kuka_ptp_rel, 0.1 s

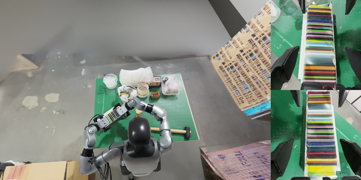R joints -99 -19 59 19 29 15 63, 247 152 81, -23 71 -67, 77 56 32, 81. L joints 38 65 70 -44 -44 36 -57, 198 225 81, 61 -46 -65, -77 -55 -33, 81. Camera -127 39 1052, 51 -2 -86, -4 -100 0

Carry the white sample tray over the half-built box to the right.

R: PTP_REL {A1 -0.03, A2 0.84, A3 0.21, A4 1.45, A5 -0.15, A6 -0.67, A7 0.41}
R: GRIP(81.8)
L: PTP_REL {A1 -0.03, A2 -0.19, A3 -1.25, A4 0.27, A5 0.72, A6 -0.97, A7 0.29}
L: GRIP(81.8)
